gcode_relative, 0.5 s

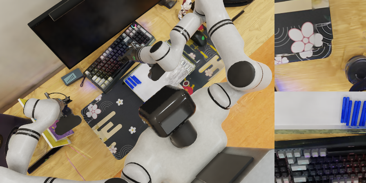R 382 -109 142, 55 5 -83, -9 100 0, 41. L 408 230 76, 26 -5 -96, 16 99 -1, 19. Camera 66 100 975, 18 -16 -97, -67 -74 0

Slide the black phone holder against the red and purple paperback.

T1 G91 G1 X0.0 Y0.0 Z0.0 A0.0 B0.0 C0.0 S41.5
T2 G91 G1 X0.3 Y20.0 Z-0.3 A0.0 B0.0 C0.0 S0.0
